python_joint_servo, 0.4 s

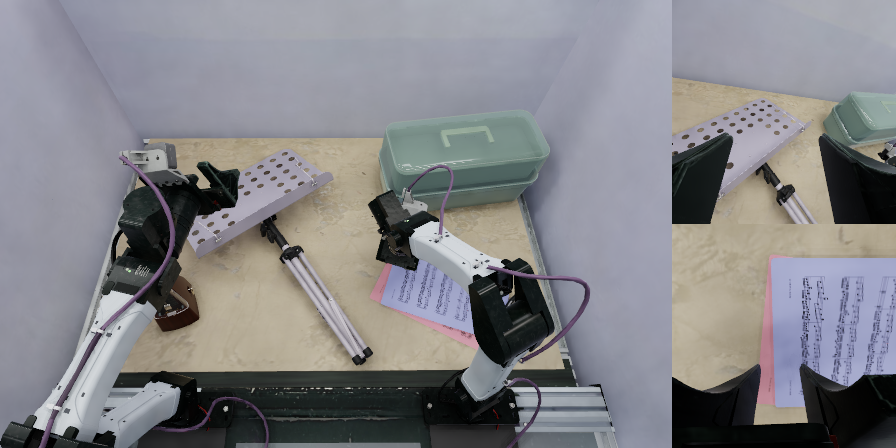R joints 28 99 67 -41 18 43, 324 -170 62, 38 -14 -91, -32 -95 1, 43. L joints -14 60 59 -2 -5 -20, 369 215 351, 98 -16 -8, -12 -94 33, 88. Camera -112 -15 977, 51 -1 -86, -1 -100 0
right.servo_j([0.484, 1.733, 1.175, -0.711, 0.307, 0.752])
right.gripper.move(0.043)
left.servo_j([-0.242, 1.046, 1.023, -0.041, -0.085, -0.341])
left.gripper.move(0.088)

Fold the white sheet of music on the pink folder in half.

right.servo_j([0.474, 1.743, 1.170, -0.693, 0.303, 0.765])
right.gripper.move(0.042)
